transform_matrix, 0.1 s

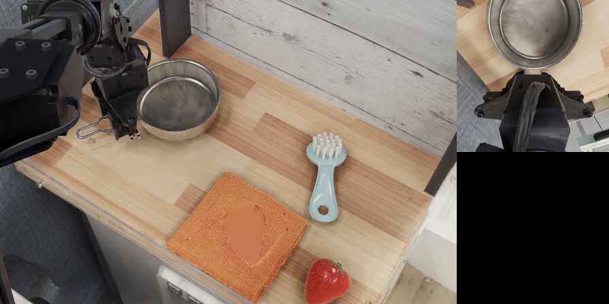R 277 171 29, -1 1 -100, -46 -89 -1, 23. Camera 21 -144 596, 43 29 -85, 56 -83 0
matrix: 0.889 -0.459 -0.007 0.277 -0.459 -0.889 0.011 0.171 -0.011 -0.006 -1.000 0.029; gripper: 0.023

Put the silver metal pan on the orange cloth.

matrix: 0.887 -0.462 -0.021 0.275 -0.462 -0.887 0.002 0.168 -0.020 0.008 -1.000 0.051; gripper: 0.000
